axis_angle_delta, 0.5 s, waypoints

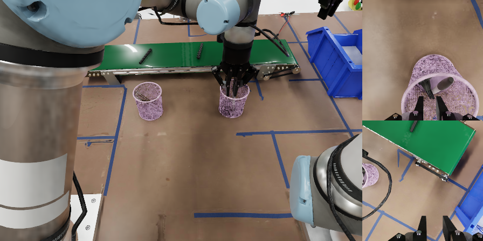R 480 -355 294, 4 2 -100, 51 -86 0, 23. L 408 -124 85, -16 0 -99, 0 -100 0, 18. Camera -123 23 614, 63 1 -78, -1 -100 -3

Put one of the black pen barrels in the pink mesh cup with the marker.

right position: 0.0 0.0 0.0; gripper: 2.2
left position: 0.7 1.8 6.4; rotation: 0.14 -0.95 0.29 12.4; gripper: 2.5
